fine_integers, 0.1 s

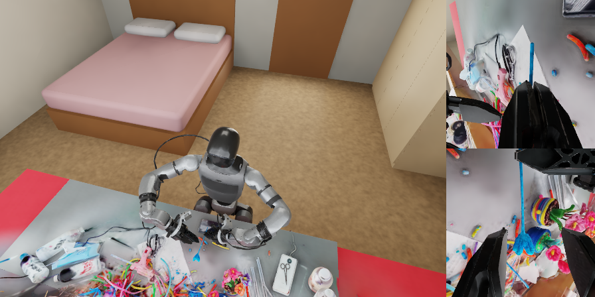R 272 -45 154, 2 73 -68, 5 68 73, 45. L 216 -11 120, -9 -81 -58, 0 58 -81, 2. Camera 664 195 1141, -67 -20 -71, -28 96 0
27177,-4518,15391,-883,-28782,-12507,4489,21631,-1073,12027,-574,-27214,13996,174

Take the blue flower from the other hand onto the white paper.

27132,-4808,14772,-15,-28905,-11951,4500,21630,-1065,12009,-571,-27216,13993,0
